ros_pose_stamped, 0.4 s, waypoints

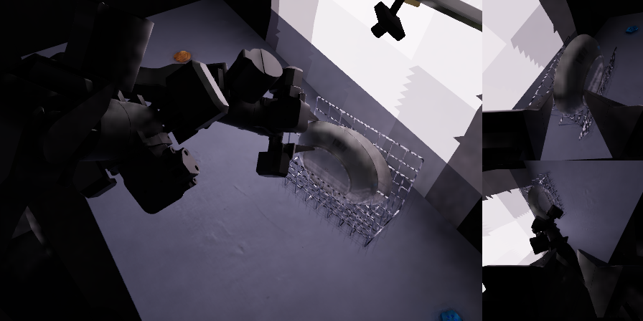R 292 -74 378, 58 37 -73, -82 25 -52, 33. L 569 -27 177, 79 -29 -54, -59 -62 -52, 45. Camera 159 -441 791, 34 54 -77, 84 -54 0
right_pose: {position: {x: 0.2924, y: -0.0739, z: 0.3780}, orientation: {x: -0.609, y: 0.702, z: -0.051, w: 0.366}}
right_gripper: {position: 0.0333}
left_pose: {position: {x: 0.5687, y: -0.0272, z: 0.1772}, orientation: {x: -0.766, y: 0.429, z: -0.472, w: 0.076}}
left_gripper: {position: 0.0454}

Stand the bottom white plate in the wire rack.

right_pose: {position: {x: 0.2923, y: -0.0740, z: 0.3781}, orientation: {x: -0.609, y: 0.702, z: -0.051, w: 0.366}}
right_gripper: {position: 0.0345}
left_pose: {position: {x: 0.5688, y: -0.0272, z: 0.1671}, orientation: {x: -0.766, y: 0.428, z: -0.473, w: 0.075}}
left_gripper: {position: 0.0353}
